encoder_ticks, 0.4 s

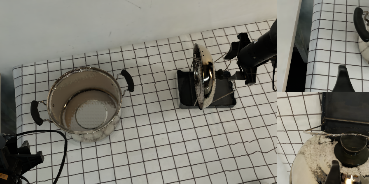R joints -6 94 -75 16 63 85, 361 -293 182, 24 21 -95, -96 17 -21, 60. L joints 7 43 -35 -5 38 5, 238 313 225, 72 4 -69, 7 -100 1, 41. Camera 17 67 835, 44 -10 -89, -22 -98 0
1977,3118,1194,2228,2770,3018,60,2133,2537,1654,1990,2485,2101,41

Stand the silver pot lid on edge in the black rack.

1874,2954,1278,2277,2794,2876,60,2133,2537,1654,1990,2485,2101,42
